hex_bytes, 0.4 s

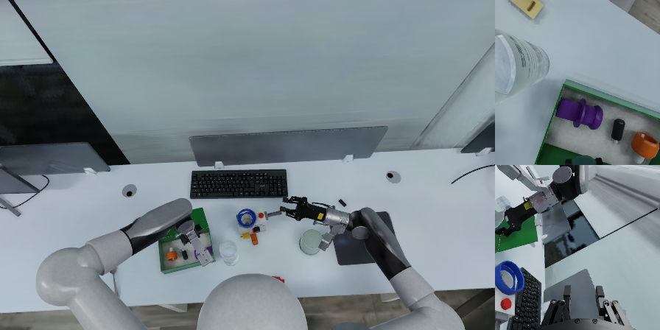R 110 964 393, -96 -10 25, 20 -87 44, 32. L -237 1160 340, 1 100 1, -81 1 -58, 31. Camera 1252, -2 87 50, 100 2 0

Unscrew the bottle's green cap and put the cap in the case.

69883DA1E8739244C08AD7F5819A9180C80A840FFF
